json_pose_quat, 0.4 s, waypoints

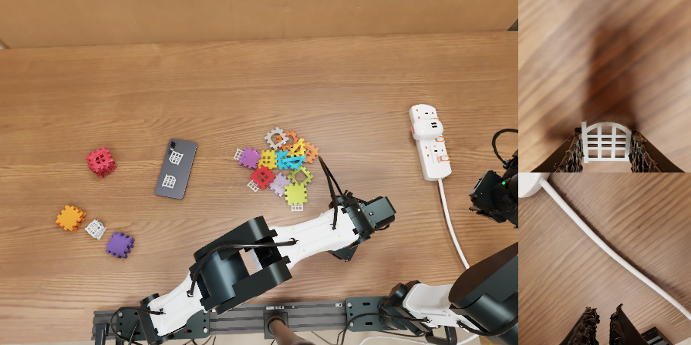R 202 -426 144, -2 1 -100, -67 -75 0, 5. L 162 -130 13, 0 -1 -100, -56 -83 0, 27. Camera 33 32 908, 33 0 -94, -4 -100 -1
{"right": {"position": [0.202, -0.426, 0.144], "rotation": [0.001, -0.934, 0.356, 0.009], "gripper": 0.005}, "left": {"position": [0.162, -0.130, 0.013], "rotation": [0.003, 0.956, -0.293, 0.003], "gripper": 0.027}}

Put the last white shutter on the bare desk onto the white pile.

{"right": {"position": [0.203, -0.427, 0.144]}, "left": {"position": [0.173, -0.126, 0.055], "rotation": [0.003, 0.957, -0.290, 0.001], "gripper": 0.023}}
